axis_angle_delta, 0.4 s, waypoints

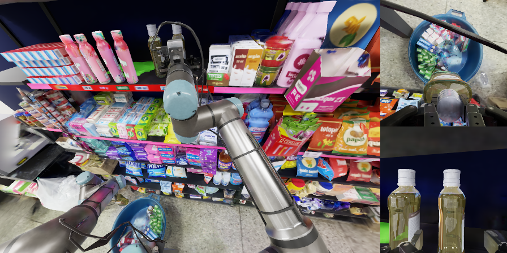R 598 120 1621, 98 22 0, 22 -98 0, 87. L 263 652 832, 0 0 -100, -9 100 0, 34. Camera 80 -16 1773, 69 16 -70, 15 -99 -8

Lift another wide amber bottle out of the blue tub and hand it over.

right position: 0.0 0.0 0.0; rotation: 0.34 -0.86 -0.39 0.1; gripper: 8.8
left position: -8.1 -5.8 8.4; rotation: 0.00 0.00 -1.00 0.5; gripper: 0.0
